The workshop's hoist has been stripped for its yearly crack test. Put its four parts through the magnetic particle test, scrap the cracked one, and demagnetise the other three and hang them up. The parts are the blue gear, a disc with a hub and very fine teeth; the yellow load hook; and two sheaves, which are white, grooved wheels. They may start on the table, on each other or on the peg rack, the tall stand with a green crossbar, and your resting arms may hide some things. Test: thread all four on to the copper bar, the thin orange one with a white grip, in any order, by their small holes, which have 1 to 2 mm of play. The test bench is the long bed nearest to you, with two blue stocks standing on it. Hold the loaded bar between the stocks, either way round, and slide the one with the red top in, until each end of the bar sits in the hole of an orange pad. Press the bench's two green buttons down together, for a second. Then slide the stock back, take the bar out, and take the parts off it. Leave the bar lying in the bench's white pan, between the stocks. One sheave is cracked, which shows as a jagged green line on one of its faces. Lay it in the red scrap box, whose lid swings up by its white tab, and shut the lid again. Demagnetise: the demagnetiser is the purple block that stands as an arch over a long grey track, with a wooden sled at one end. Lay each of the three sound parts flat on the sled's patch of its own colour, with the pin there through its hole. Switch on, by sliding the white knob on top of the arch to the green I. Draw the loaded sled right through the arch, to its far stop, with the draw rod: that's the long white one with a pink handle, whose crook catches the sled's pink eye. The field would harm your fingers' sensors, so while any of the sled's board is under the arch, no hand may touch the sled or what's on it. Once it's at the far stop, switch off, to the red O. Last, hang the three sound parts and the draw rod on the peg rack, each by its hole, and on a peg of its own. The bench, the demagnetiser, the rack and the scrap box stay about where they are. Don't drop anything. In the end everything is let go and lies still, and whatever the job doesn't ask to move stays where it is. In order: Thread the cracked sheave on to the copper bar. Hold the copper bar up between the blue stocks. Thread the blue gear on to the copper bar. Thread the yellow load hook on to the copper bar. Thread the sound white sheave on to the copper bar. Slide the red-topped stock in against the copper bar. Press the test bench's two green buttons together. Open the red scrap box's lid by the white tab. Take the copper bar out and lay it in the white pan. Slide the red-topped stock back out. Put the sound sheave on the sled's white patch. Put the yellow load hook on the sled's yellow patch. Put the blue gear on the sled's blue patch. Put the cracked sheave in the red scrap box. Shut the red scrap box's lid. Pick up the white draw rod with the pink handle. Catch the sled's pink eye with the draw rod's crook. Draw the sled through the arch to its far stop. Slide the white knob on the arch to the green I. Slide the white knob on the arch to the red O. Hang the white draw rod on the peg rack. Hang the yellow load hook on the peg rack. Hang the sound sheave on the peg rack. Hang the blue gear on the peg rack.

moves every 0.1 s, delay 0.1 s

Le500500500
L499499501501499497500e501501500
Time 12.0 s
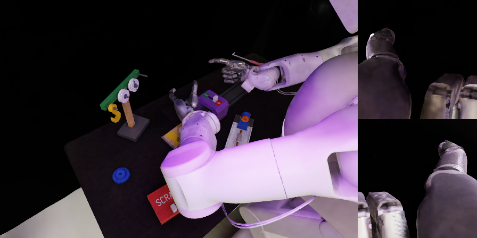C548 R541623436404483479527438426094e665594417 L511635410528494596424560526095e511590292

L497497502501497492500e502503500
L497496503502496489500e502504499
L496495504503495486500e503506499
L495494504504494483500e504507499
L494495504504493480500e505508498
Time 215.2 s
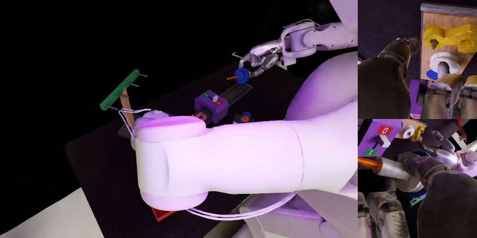C548 R569619415458582461559492420014e689575417 L501656369513599510497491600035e502561285

L500482500
L499496500
hold
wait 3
L505499502501499498500e500501499
L518497508503497493500e500506498
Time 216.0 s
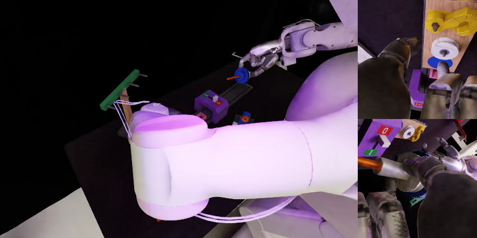C548 R569619415458582461559492420014e689575417 L501651369513599510497490599035e502559282

L533494515506495486500e501511497
L545489519508493479500e502516496
L552482522509491474500e503520494
L553475523509489471500e504522492
L550468522509487468500e505524490
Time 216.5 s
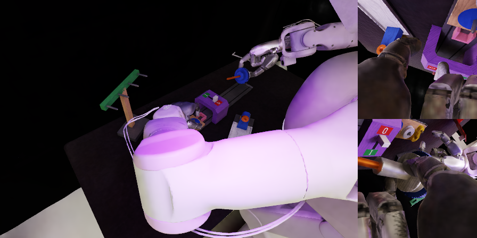C548 R569619415458582461559492420014e689575417 L523644379545585527478481596035e503566279

L542463520508486466500e506524488
L532460517507485466500e508523487
L521459513506484467500e509521485
L511462509504485469500e509519484
L504467506503487471500e509517485
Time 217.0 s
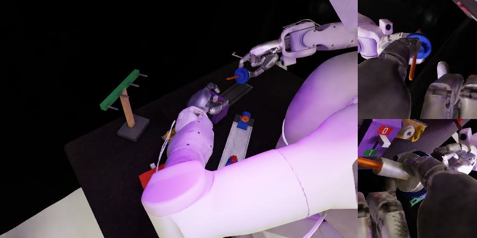C548 R569619415458582461559492420014e689575417 L542623389574539554443493582035e507578273

L499472503502489475500e509514487
L496478501501491480500e507510488
L495485500501493485500e506507491
L497493499500496492500e503504495
L499498500500498497500e501501498
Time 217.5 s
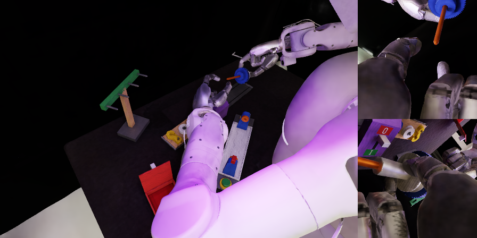C548 R569619415458582461559492420014e689575417 L541610390573507568431516571035e511585267

hold
hold
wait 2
L510505510500501500500e501509511
L530515530500504500500e506525533
L536516533501504499500e508527538
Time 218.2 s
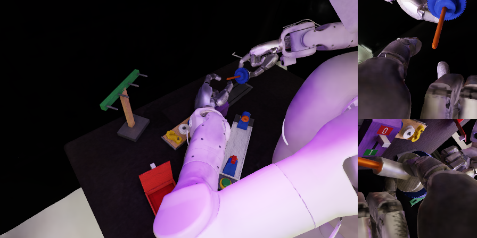C548 R569619415458582461559492420014e689575417 L546613397574506567433516572035e512588270

L520506516e505513519
L504501503
hold
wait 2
L505502504499500500509
L510503507499501500509
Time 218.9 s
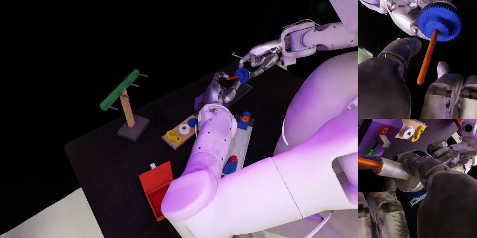C548 R569619415458582461559492420014e689575417 L552615401575505566434517573040e514594278

L511503508
L508503506
L508503505
L509503507
L506502505
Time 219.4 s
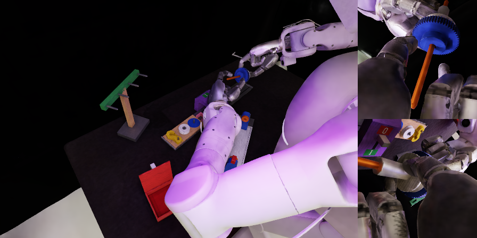C548 R569619415458582461559492420014e689575417 L557617405575505566435517574043e515596282

L504501503
L504502503
L505502504
L505502504
L502501502500500500460
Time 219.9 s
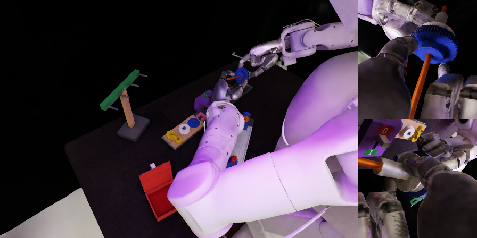C548 R569619415458582461559492420014e689575417 L560618407575505566435517574043e516597284

L500500501500500500460
L500500500500500500472
L500500500500500500472
L500500500500500500472
L496498497
L491496493
L490496492
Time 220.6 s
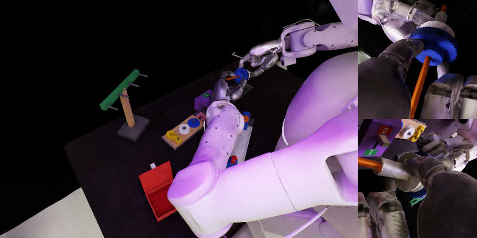C548 R569619415458582461559492420014e689575417 L558617406575505566435517574031e516597284

L491497493
L491497493
L491496492
L490496491
L491497493
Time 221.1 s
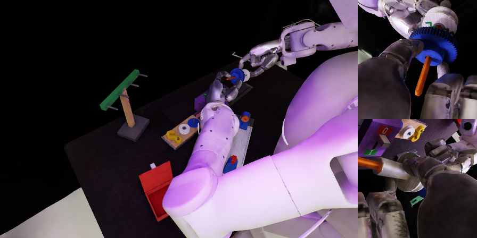C548 R569619415458582461559492420014e689575417 L553615401575505566435517574031e514593279

L491496493
L491495492
L490496492
L492497493
L492497492
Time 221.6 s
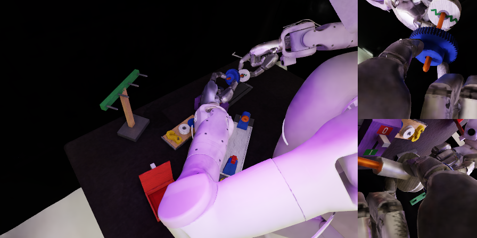C548 R569619415458582461559492420014e689575417 L548613398575505566435517574031e512590274

L490496492
L490496492
L492496493
L492497494
L493497494
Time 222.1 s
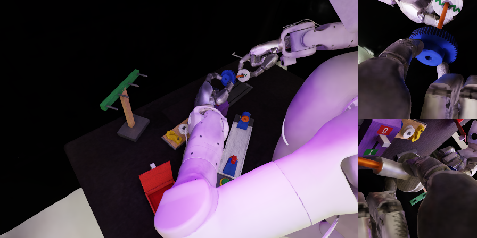C548 R569619415458582461559492420014e689575417 L543611394575505566435517574031e511587270

L494497494
L494497495
L495497496
L496498496
L494495495
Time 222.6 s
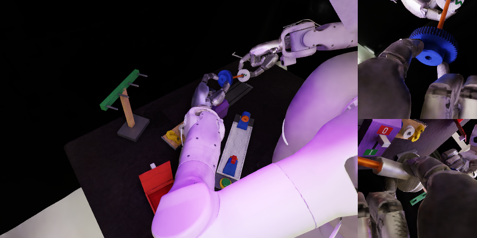C548 R569619415458582461559492420014e689575417 L540610391575505566434517574031e511585267

L492492493
L492491493
L492491494
L496495497
L499498499
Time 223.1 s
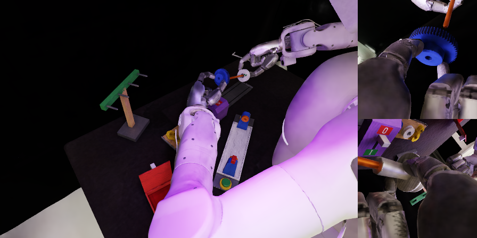C548 R569619415458582461559492420014e689575417 L536606388575505566434517574031e510581264

hold
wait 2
L500506501497502504490e498497502
L496522504490505515490e494490507
L484538505482506527490e490482512
L467543503478504534490e490477513
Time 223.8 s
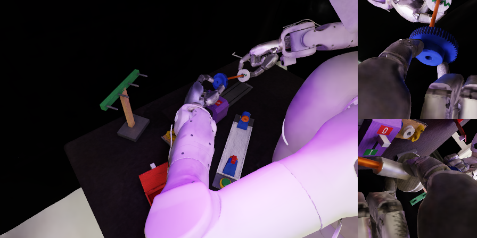C548 R569619415458582461559492420014e689575417 L533616389575533558436514575031e508577266

L456536499480500532490e492478510
L464521498487499522490e495485506
L485507499495500508490e498494502
L498501500
L500501500
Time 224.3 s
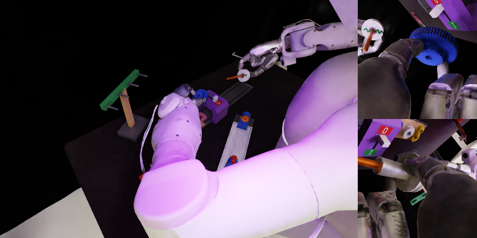C548 R569619415458582461559492420014e689575417 L520626388559566547433508573031e505570271

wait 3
L502511502497501503490e499501506
L506537507489504512490e496502525
L506559511482508524490e495501544
L498561512480510532490e497496554
L487547511484509532490e500492550
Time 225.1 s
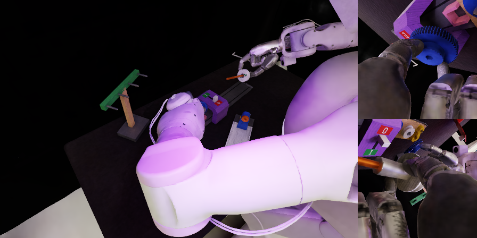C548 R569619415458582461559492420014e689575417 L521645391542587527437507577031e504571282

L486525508491506523490e501493533
L494508503497502509490e501496512
hold
hold
hold
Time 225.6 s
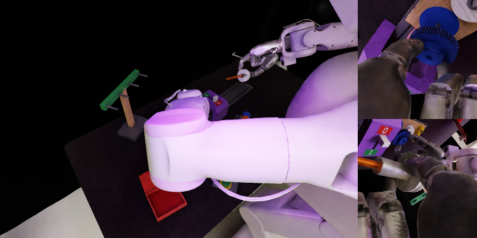C548 R569619415458582461559492420014e689575417 L517655393519597514441500581031e504568295

hold
L500500500
L500502499
L500503498500500501490
L500504498
L500503498501500501490
L500502498
L501503499
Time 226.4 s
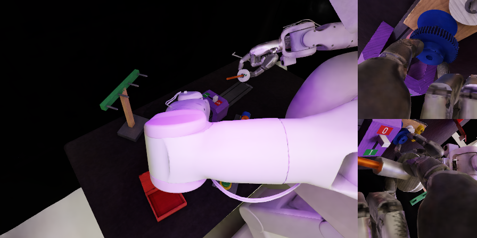C548 R569619415458582461559492420014e689575417 L517656393518597515441498581031e504569294

L501504499
L500504499
L500504499
L501503499
L501503500
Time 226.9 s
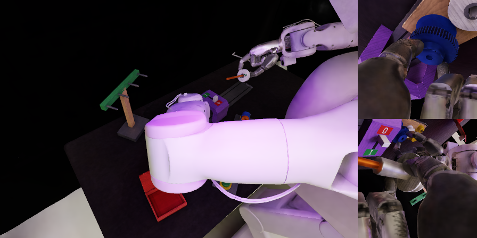C548 R569619415458582461559492420014e689575417 L517658392518597515441498581031e504570295

L500504500
L501504500
L500504500
L499504499
L500500500
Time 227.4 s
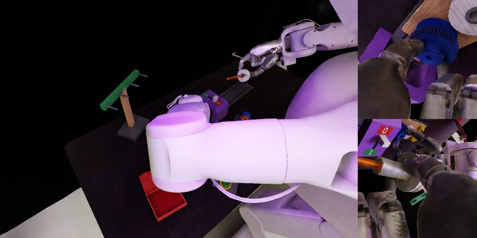C548 R569619415458582461559492420014e689575417 L517659392518597515441499581031e504570295

L500500500
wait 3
L500500500
L501500499
L501501499
L501503500
L501504500
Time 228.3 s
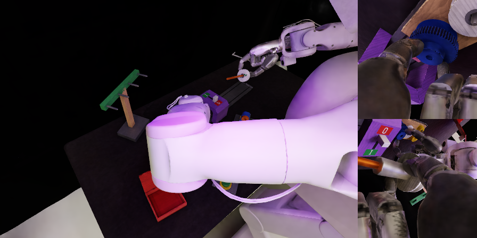C548 R569619415458582461559492420014e689575417 L517660392518597515441498581031e504570295

L501503500
L501502500
L501503500
L501504500
L501503500
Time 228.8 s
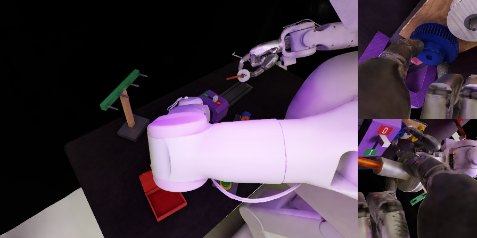C548 R569619415458582461559492420014e689575417 L517661392517597515441498581031e505571296

L501503500
L501503500
L501503499
L501503499
hold
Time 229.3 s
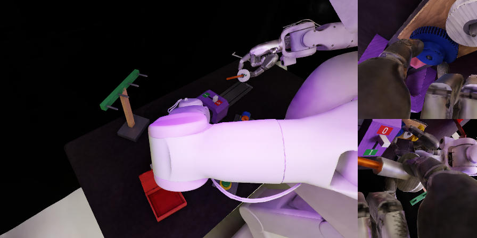C548 R569619415458582461559492420014e689575417 L517663392517597515441498581031e505572296

hold
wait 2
L501500500500500500514
L500500500500500500513
L500500500500500500511
hold
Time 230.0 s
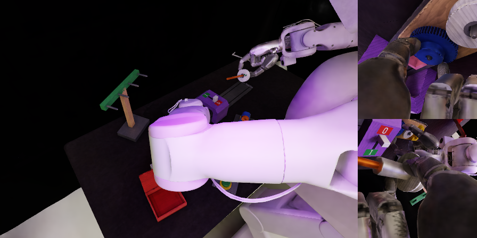C548 R569619415458582461559492420014e689575417 L517663392517597515441498581038e505572296

hold
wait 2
L500486500
L500472500
L498468501
L498469500
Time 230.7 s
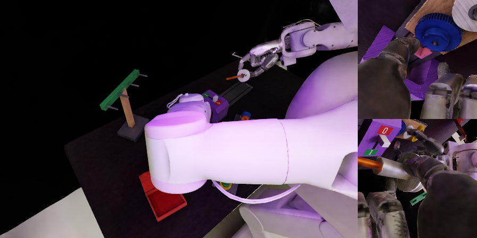C548 R569619415458582461559492420014e689575417 L518654392518597515442499581039e504569294

L498482500
L499495501
hold
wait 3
L506499499502499494500e500504495
L521496498506497481500e501513484
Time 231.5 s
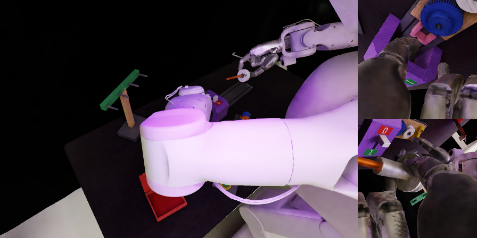C548 R569619415458582461559492420014e689575417 L519649392521596516441499581039e504567289

L529488496512493469500e503521472
L522478495516490466500e505521466
L508474495515490472500e506516468
L499482496510493483500e504509479
L498494498504497494500e502503492
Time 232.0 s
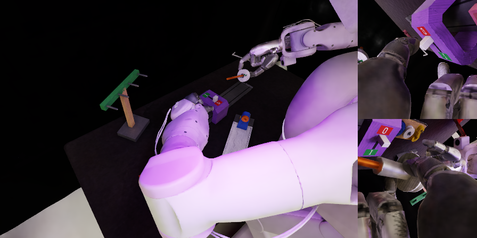C548 R569619415458582461559492420014e689575417 L528640391559570541433512574039e505575278

hold
hold
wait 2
L507495501503500496500e501503498
L523481504510500486500e504510495
L534465506517499476500e507517491
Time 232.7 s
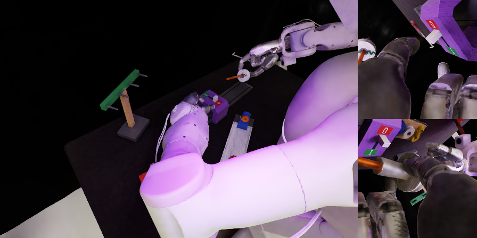C548 R569619415458582461559492420014e689575417 L532635392566557548434514574039e507578275

L532454504521497471500e510521488
L521452500522495472500e511521487
L508459497519493477500e511518488
L501475496511495486500e507511491
L500491498504498495500e503504496
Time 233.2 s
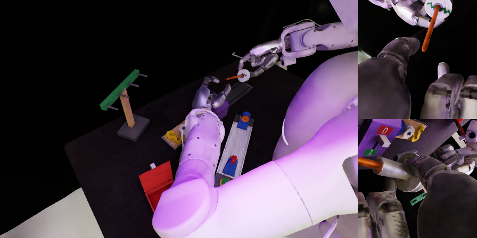C548 R569619415458582461559492420014e689575417 L541613392575504566434517574039e511586270

hold
hold
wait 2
L508504507e501506507
L527513523e506519524
L542516533e511528535
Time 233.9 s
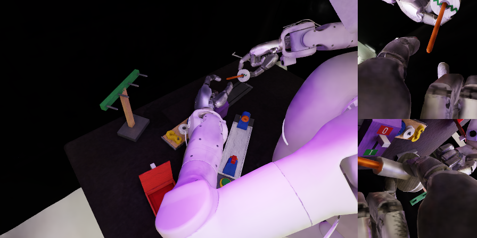C548 R569619415458582461559492420014e689575417 L547615397575503567434516573039e513590272

L536510526e511522528
L516504511e505509512
L503501502
hold
hold
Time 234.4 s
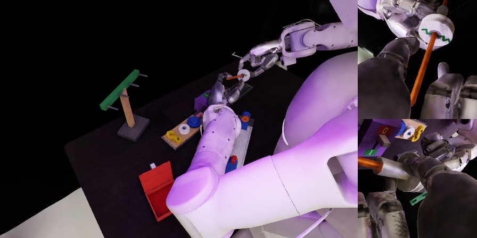C548 R569619415458582461559492420014e689575417 L556618403575503566434516573039e515597281

hold
L504502504499500501521
L509503507499500501521
L509503506500500500510
L509503507
L510503508
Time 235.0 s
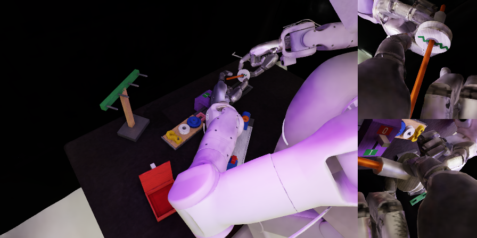C548 R569619415458582461559492420014e689575417 L559619406575504566434517573059e516598284

L507502505
L505502504
L505503504
L506502504
L506502504
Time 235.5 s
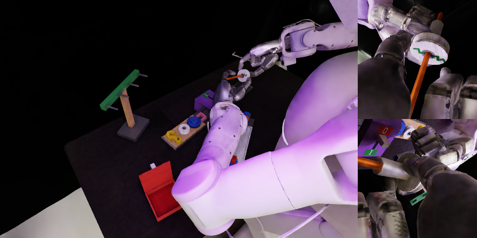C548 R569619415458582461559492420014e689575417 L563620409575504566434517573059e518600287

L503501503500501500460
L500500501500501500460
L500500500500500500460
L500500500500500500460
L500500500500500500460
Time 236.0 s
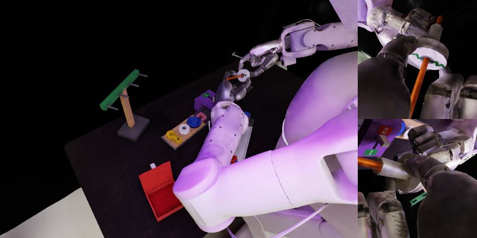C548 R569619415458582461559492420014e689575417 L564620409575504566435517574044e518600288

L495499497
L491497493
L489496492
L491497493
L491497493
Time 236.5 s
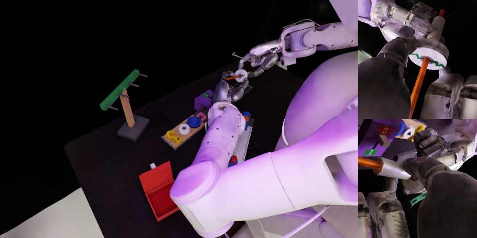C548 R569619415458582461559492420014e689575417 L560619406575504566435516574044e517598285

L490497492
L490496491
L491497493
L491497493
L491496492
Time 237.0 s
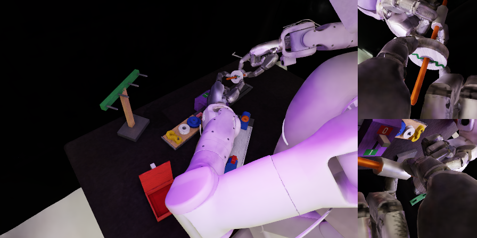C548 R569619415458582461559492420014e689575417 L554617402575504566434517574044e515595280

L490496491
L491497493
L492497493
L491496492
L490496491
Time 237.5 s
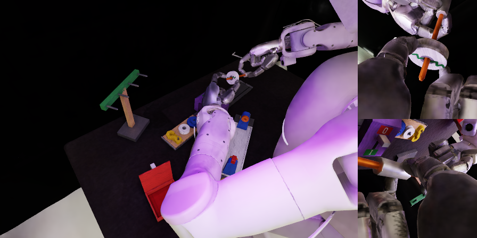C548 R569619415458582461559492420014e689575417 L549615398575504566434517574044e513592275

L492497492
L492497493
L491496493
L492497493
L493497494
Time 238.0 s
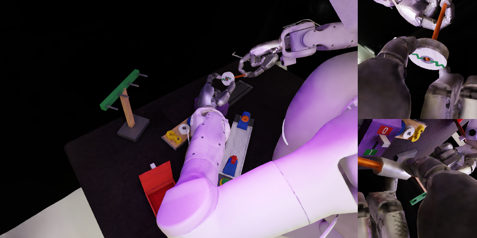C548 R569619415458582461559492420014e689575417 L544613394575504566434516574044e512589271

L494497495
L495497495
L496497496
L496497496
L496497496
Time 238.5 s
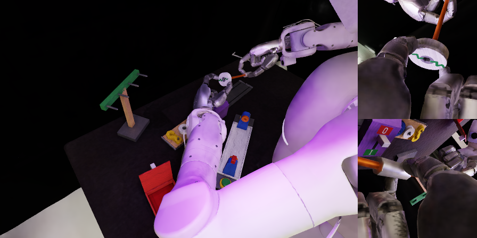C548 R569619415458582461559492420014e689575417 L542612392575504566434517574044e512587269

L496498497
L497498497
L497498497
L498498498
L495494495
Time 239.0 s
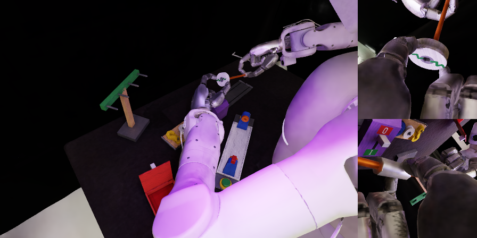C548 R569619415458582461559492420014e689575417 L540611390575504566434517574044e511585267

L491489492
L494493495
L499498499
hold
hold
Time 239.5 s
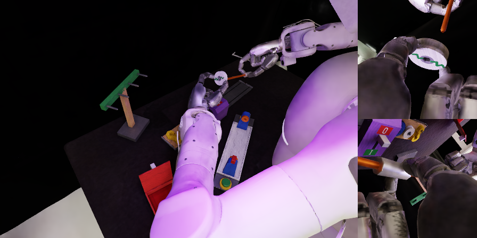C548 R569619415458582461559492420014e689575417 L537608388575504566434517574044e511582265

L501485500
L501470500
L499466500
L500466500
L500481500
L499496500
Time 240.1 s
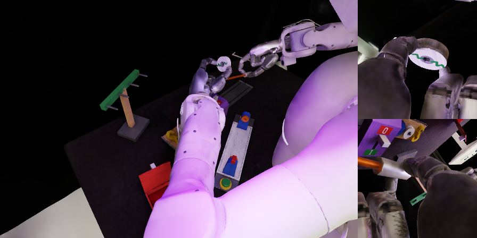C548 R569619415458582461559492420014e689575417 L537593389575504566435516574044e509577262

hold
hold
L502500500e500500500
L506499500500502501490e501503500
L512498501501504502490e502508501
L518498501501505503490e504513502
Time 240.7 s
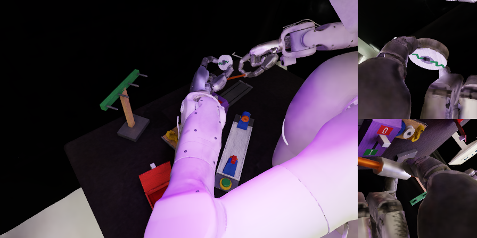C548 R569619415458582461559492420014e689575417 L540592389577505564437515576044e510579262

L521497501501505504490e506516501
L521496501502505504490e508519501
L520496500503505505490e511523500
L516497499502503506490e514525498
L511499499502501507490e517526496
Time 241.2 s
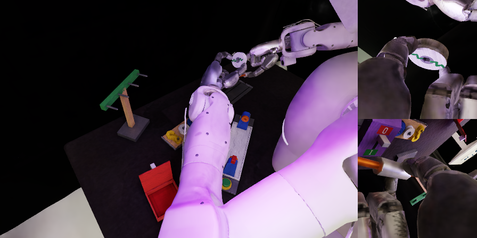C548 R569619415458582461559492420014e689575417 L550590389581511557442506581044e516589262

L504501498502499509490e520527494
L494503497500495510490e524527491
L484508496498491510490e528526488
L474513493496488511490e531525486
L464519489494485512490e534522484
